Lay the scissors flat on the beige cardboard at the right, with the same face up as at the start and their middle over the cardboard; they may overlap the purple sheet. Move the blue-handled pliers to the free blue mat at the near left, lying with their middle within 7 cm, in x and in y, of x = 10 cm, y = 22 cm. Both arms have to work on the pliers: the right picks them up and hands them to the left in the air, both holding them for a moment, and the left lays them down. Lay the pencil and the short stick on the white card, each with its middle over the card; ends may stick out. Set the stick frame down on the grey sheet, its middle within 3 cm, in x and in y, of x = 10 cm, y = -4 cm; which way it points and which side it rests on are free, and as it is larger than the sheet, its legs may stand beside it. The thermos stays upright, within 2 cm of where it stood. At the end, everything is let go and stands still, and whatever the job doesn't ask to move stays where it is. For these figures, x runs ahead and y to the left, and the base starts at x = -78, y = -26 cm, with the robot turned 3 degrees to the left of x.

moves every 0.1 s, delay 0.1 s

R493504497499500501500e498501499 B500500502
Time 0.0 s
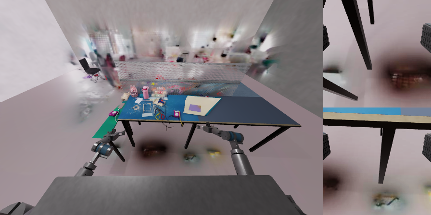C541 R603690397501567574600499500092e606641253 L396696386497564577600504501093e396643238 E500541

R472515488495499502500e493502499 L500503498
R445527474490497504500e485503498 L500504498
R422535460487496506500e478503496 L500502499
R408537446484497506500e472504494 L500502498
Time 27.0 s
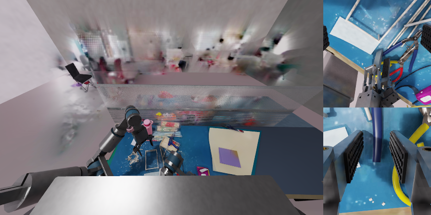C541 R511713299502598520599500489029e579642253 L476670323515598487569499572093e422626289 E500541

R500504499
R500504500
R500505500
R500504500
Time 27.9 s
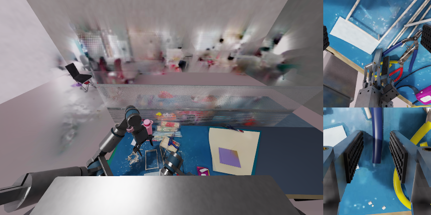C541 R511715299502598520599500489029e579642253 L476670323515598487569499572093e422626289 E500541

R500502500500501500471
R500501500500500500484
R502502500500500499494
R501499499500500499494
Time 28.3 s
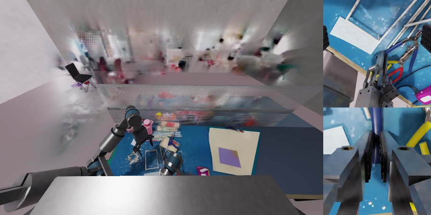C541 R511715299503598520599500488007e579642253 L476670323515598487569499572093e422626289 E500541

R500500499500500500494
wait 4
R500494500
R500488501
R500487501
R500486500
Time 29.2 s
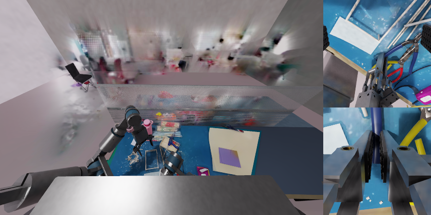C541 R512713298503598520599499487007e578642253 L476670323515598487569499572093e422626289 E500541

R500491500
R500491500
R500488500
R499486501
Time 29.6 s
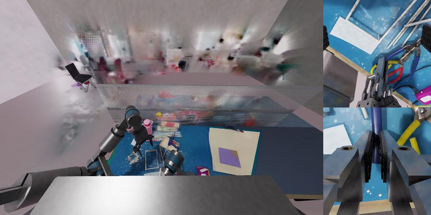C541 R512708298503598520599499487007e578642254 L476670323515598487569499572093e422626289 E500541

R499486501
R499491500
R500497500
Re503500505
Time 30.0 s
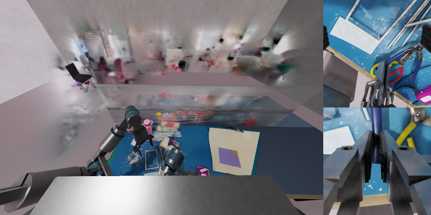C541 R511704298503598520599499487007e576641255 L476670323515598487569499572093e422626289 E500541

Re502500505
hold
hold
hold
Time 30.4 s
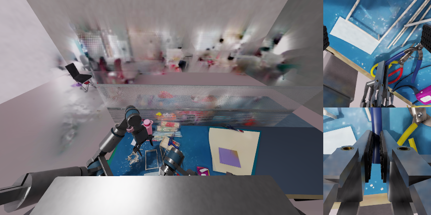C541 R511703298503598520599500488007e576641257 L476670323515598487569499572093e422626289 E500541

hold
R496498502500497500494e500499505
R487492509500489501494e498495518
R477483518499480502494e497490533
R470474522499473501494e494484545
R467467523500468501494e493477552
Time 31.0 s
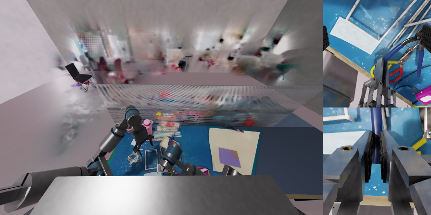C541 R504698303497598519599501510007e575638266 L476670323515598487569499572093e422626289 E500541

R469463522501466501494e494473552
R473462519501467500494e494470549
R479465513501471499494e494470542
R485472509502478500494e496475531
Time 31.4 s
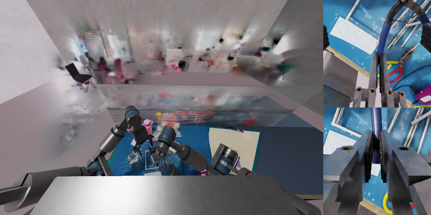C541 R491683311488598515581501558007e572627286 L476670323515598487569499572093e422626289 E500541

R492483505501487500494e498485518
R497493502500496500494e498494507
R500499501
hold
